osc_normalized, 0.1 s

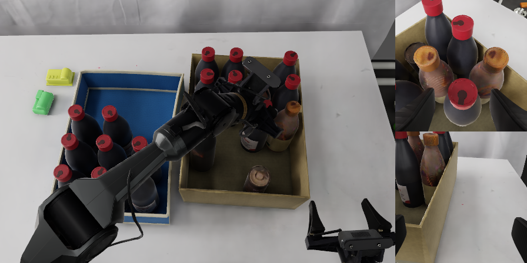R 180 -294 166, 97 2 -26, 3 -100 2, 100. L 392 -150 219, 48 -54 -69, -75 -66 -1, 54. Camera -3 0 865, 46 -2 -89, -2 -100 1

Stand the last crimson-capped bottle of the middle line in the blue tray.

[0.000, 0.000, 0.000, 0.000, 0.000, 0.000, -1.00, 0.003, -0.002, -0.014, 0.000, 0.000, 0.000, -0.09]
